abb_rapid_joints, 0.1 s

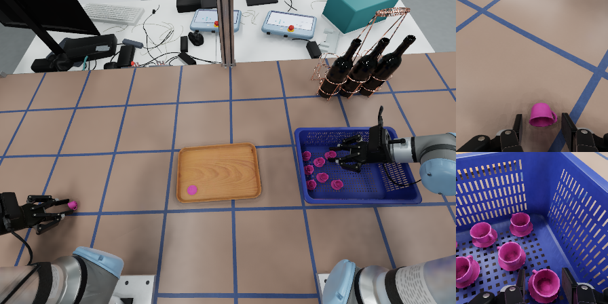R joints 49 -69 127 -129 -46 -120, 499 -379 26, 25 70 -68, 94 -34 0, 43. L joints -16 -102 -133 -61 60 135, 336 594 20, 37 -49 -79, -80 -59 0, 46. Camera 225 -13 697, 41 3 -91, -2 -100 -5
T_ROB_R: MoveAbsJ [49.3,-69.1,127.4,-128.6,-45.8,-120.1], vmax, fine, tool0;
T_ROB_R: g_MoveTo 43.2;
T_ROB_L: MoveAbsJ [-15.5,-102.1,-132.8,-60.8,60.1,135.0], vmax, fine, tool0;
T_ROB_L: g_MoveTo 45.7;

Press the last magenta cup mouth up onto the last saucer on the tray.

T_ROB_R: MoveAbsJ [48.6,-72.0,126.6,-124.5,-46.0,-121.0], vmax, fine, tool0;
T_ROB_R: g_MoveTo 49.7;
T_ROB_L: MoveAbsJ [-15.7,-102.2,-132.9,-60.5,60.1,134.8], vmax, fine, tool0;
T_ROB_L: g_MoveTo 18.6;
